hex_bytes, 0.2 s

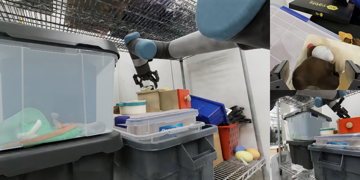R 90 -103 769, 28 75 59, 90 1 -44, 70. Camera 287, 1 -12 99, 100 8 0

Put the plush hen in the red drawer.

7FE8068118008008003A4
